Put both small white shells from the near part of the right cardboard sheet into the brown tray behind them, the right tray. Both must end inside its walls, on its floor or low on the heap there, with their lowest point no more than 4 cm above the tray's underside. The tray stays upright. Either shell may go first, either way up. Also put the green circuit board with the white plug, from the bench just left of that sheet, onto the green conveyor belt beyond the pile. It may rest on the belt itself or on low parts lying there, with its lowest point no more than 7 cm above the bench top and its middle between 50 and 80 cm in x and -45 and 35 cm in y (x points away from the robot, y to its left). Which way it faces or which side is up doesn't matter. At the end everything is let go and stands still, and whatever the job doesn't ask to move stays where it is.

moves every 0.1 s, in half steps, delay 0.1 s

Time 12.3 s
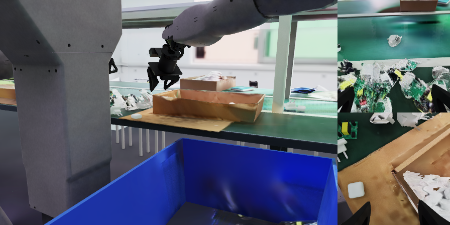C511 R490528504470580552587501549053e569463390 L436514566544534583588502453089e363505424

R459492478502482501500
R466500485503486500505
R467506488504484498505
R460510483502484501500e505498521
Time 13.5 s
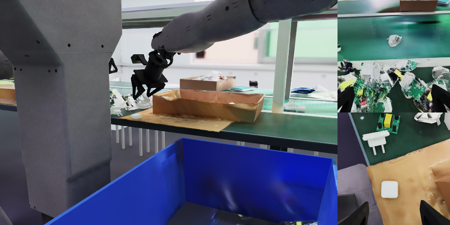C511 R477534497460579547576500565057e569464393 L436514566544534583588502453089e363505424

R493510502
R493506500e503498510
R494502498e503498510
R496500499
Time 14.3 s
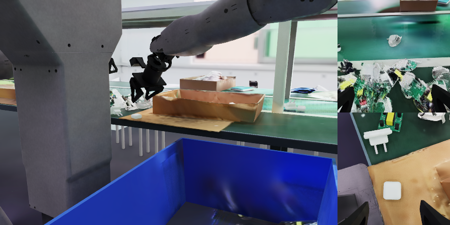C511 R476536497460579547576501565057e568465394 L436514566544534583588502453089e363505424

hold
hold
R494522505500502500500
R485542511
R479556512500504500500
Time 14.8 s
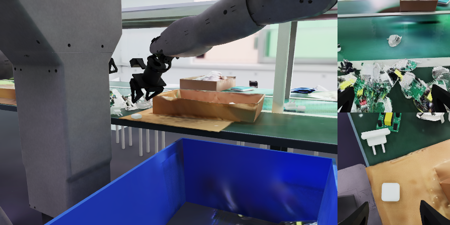C511 R476538498460579547577500564057e568466395 L436514566544534583588502453089e363505424

R476556509
R482550504
R491542506
R494526505
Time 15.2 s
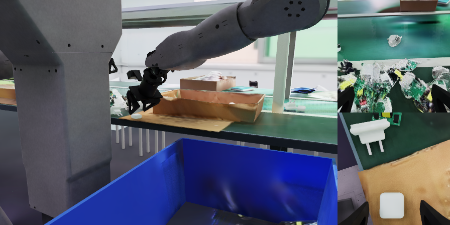C511 R473548500461579548578500563057e564472399 L436514566544534583588502453089e363505424

R496516502
R496506499499500502461
R498502499499500502461
R498500499500498500475
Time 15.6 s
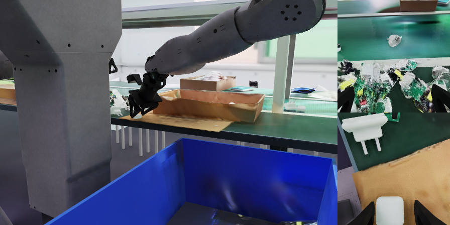C511 R472551501462579548578500563037e563473400 L436514566544534583588502453089e363505424

R497500498500498500491
R498500499500500500491e495506494
R498500499500500500490
R496478495
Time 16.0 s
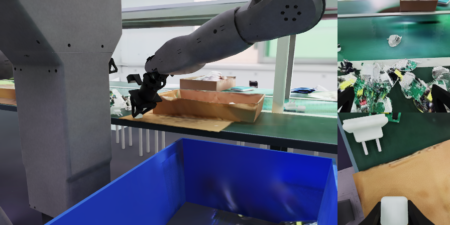C511 R472550501461578548578500563029e563473399 L436514566544534583588502453089e363505424

R498454496
R499414502
R506394502
R512426507
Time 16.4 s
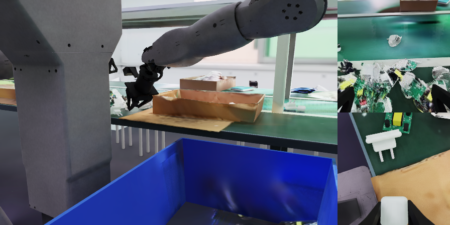C511 R469541499459579546577502564029e564472399 L436514566544534583588502453089e363505424

R509472502
R508502499
R504504495
R506502499
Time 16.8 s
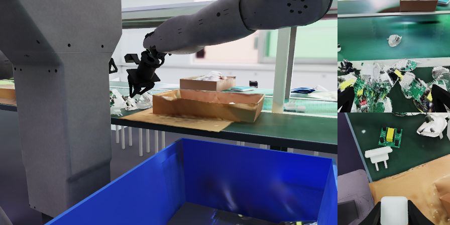C511 R471533501460578548577500564029e566469398 L436514566544534583588502453089e363505424

R506500502
hold
hold
hold
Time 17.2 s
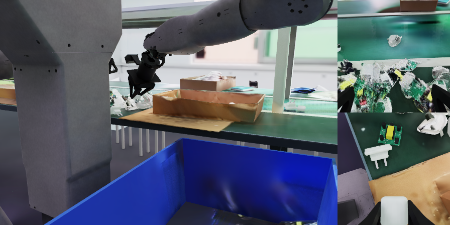C511 R471533501461578548577500564029e566469398 L436514566544534583588502453089e363505424

hold
R509476512500504500490
R519452521498508499490
R531440532498510499490
R533442536498508499490
R542456544500510497490e518474526
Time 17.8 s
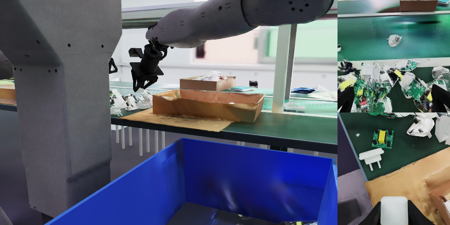C511 R475527504463580548580502560029e567468399 L436514566544534583588502453089e363505424

R546466546498510499490e519472529
R550478554500510497490
R558486560500510497490
R551498555498510499490
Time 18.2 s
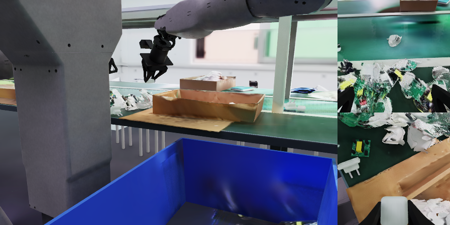C511 R485520514468581550584500554029e570464403 L436514566544534583588502453089e363505424

R548500553498508499490
R544502552498508499490e512478538
R543502554497508500490e514476542
R550498564500510497490
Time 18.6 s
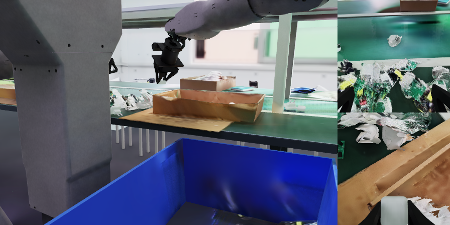C511 R494523521471583548588502548029e571462407 L436514566544534583588502453089e363505424

R555502570502510497490
R543520556501510498490
R538530550498508499490e500494537
R534542542497508500490e499494539
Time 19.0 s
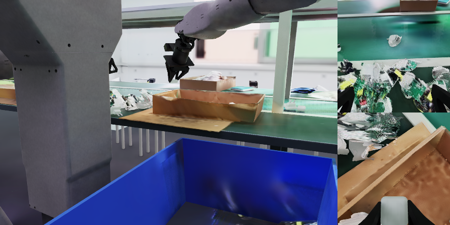C511 R506525534477583551591500541029e572460414 L436514566544534583588502453089e363505424

R534540545497508500490
R541526560501510498490
R535534553501508498490
R513524529
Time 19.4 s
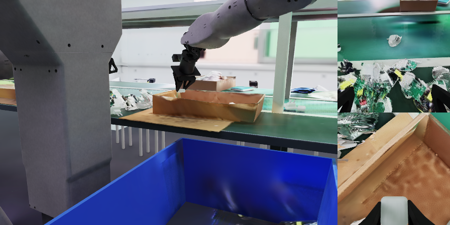C511 R514534541481585550594500535029e571460420 L436514566544534583588502453089e363505424

R507526520500502500490e498496526
R507530520499502502490e497494528
R515530526500504500490
R508508526
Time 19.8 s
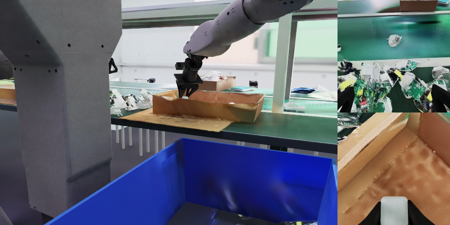C511 R517542543482586548594501533029e570461423 L436514566544534583588502453089e363505424

R499510514
R496516509
R496518509e497500515
R495518506e498500513
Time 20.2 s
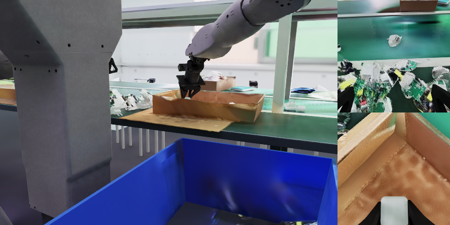C511 R519543547483585550595500532029e569462425 L436514566544534583588502453089e363505424

R495514506
R497508510
R496510509
R494512505
